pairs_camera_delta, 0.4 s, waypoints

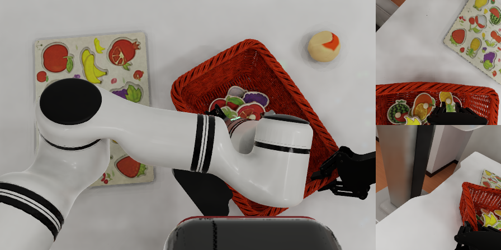R 226 94 763, -71 30 64, -51 -85 -16, 14. L 59 5 784, -5 -9 99, -56 -82 -10, 24. Camera 851, -2 -17 -99

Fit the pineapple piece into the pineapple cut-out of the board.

R: position x=+0 y=+0 z=+0 rotation rx=+0.1 ry=+0.0 rz=+0.0 grip=-4 | L: position x=-2 y=-3 z=+33 rotation rx=-0.6 ry=-1.7 rz=+0.1 grip=-1
